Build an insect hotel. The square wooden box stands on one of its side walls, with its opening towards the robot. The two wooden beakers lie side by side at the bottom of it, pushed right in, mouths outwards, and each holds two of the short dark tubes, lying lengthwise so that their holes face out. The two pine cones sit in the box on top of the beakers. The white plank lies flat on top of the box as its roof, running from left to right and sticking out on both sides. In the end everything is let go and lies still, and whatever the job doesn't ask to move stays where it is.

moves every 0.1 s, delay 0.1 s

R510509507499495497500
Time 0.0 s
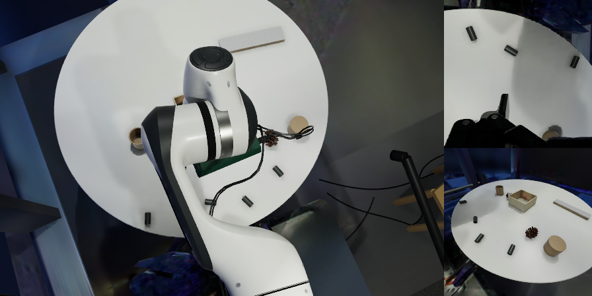C575 R488722302490596472410479461088e525658206

R520518514499490494500
R528525520498486492500
R533529525497484491500
R534530528497483491500
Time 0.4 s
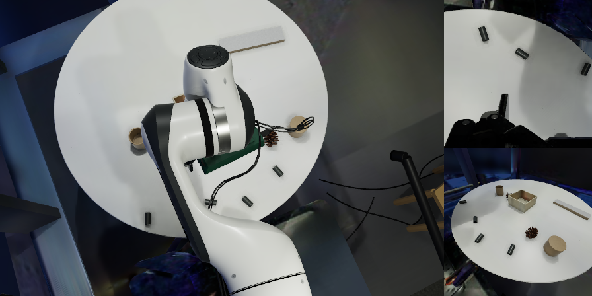C575 R492725303496596471412482455088e525658208

R534527529498483491500
R534525529498483491500
R534523529498483491500
R534522528498483491500
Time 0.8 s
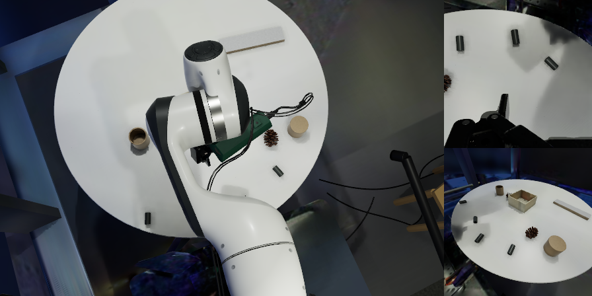C575 R503736310511594468421489440088e522658217

R534522529498483491500
R535523529498482491500
R534523529498483491500
R535524529498483491500
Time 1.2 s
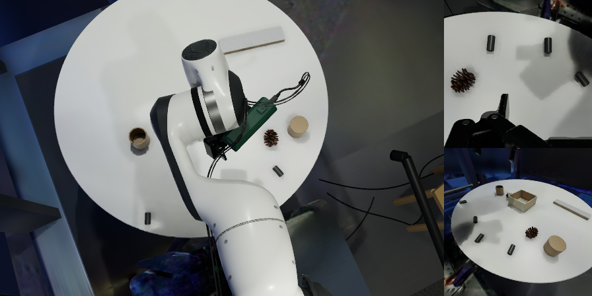C575 R512744317524592469431494428088e519659224

R535524529497483491500
R535524527497483491500
R535525527497483491500
R535526527497482490500
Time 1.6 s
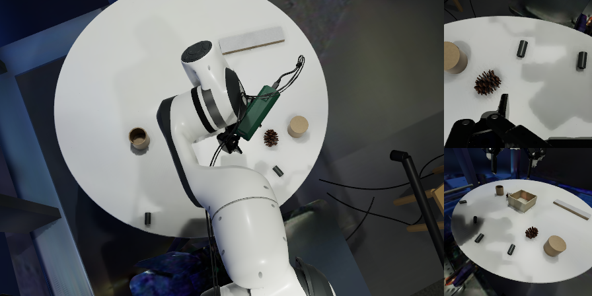C575 R521752325537589472444498418088e517661230

R535525525498482491500
R535526524497482491500
R536526524497482491500
R535525523497483491500
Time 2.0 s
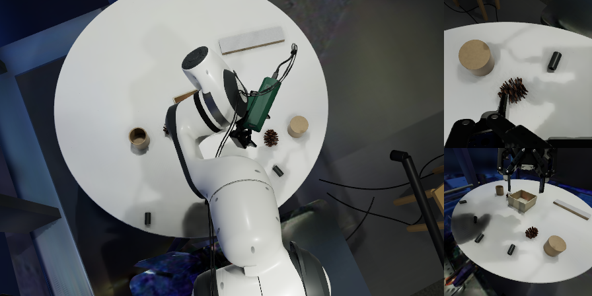C575 R531761332550584478458500409088e516663236

R535526524497483491500
R535526524497483491500
R533524523498483491500
R525517517498487494500
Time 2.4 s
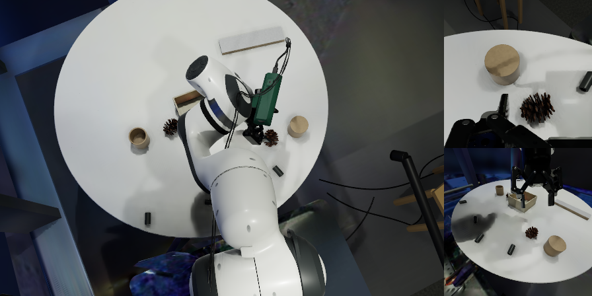C575 R540769339560578485474501404088e515665242

R521513514498489495500
R518509512498490495500
R518508512499491495500
R517508511499492496500
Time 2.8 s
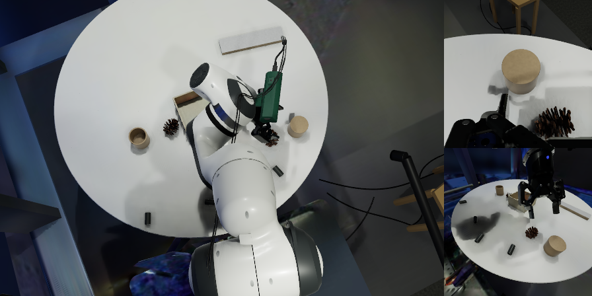C575 R546774343566575490484501401088e514667245

R515507509499493496500
R514506508499493497500
R512504507499494497500
R511504507499494498500
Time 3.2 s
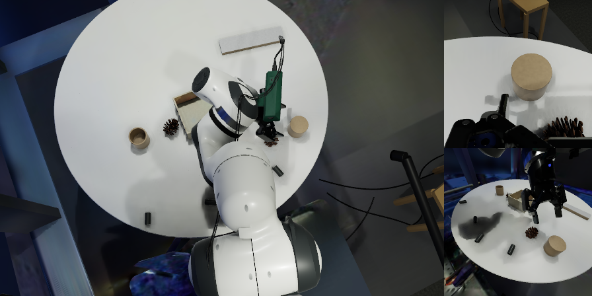C575 R549777345568573493489501401088e514668247

R511503507499494497500
R511503507499495498500
R509502505499496498500
R507500504500497499500
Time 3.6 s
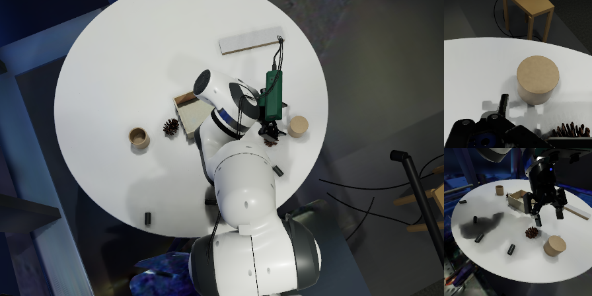C575 R551779347570571495493500400088e514669248

R506499503
R506498503
R506498502
R506498502
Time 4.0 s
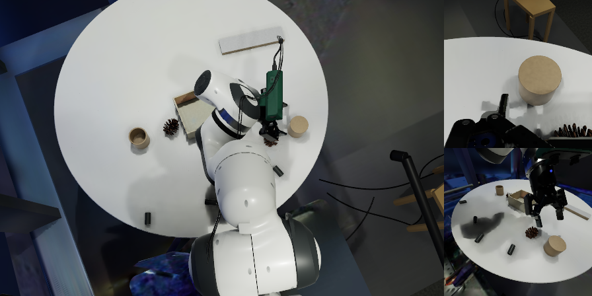C575 R551779347570571495493500400088e514669249

R505498501
R503498500
hold
hold
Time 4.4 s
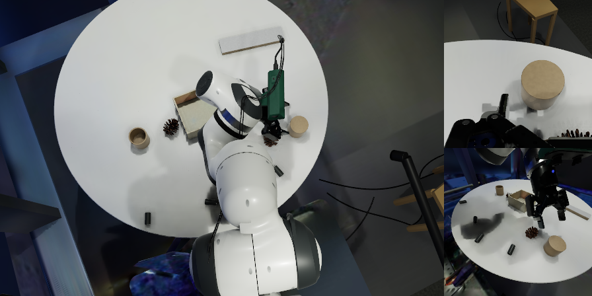C575 R553779348571571496495500400088e514669249

R499498499
R499499499
R499499499
R499499499
R499498499
R499498499
R499498499
R505509499
R511520499500501500500
R517530500500502500500
R521534501500503499500
R518531504500504499500
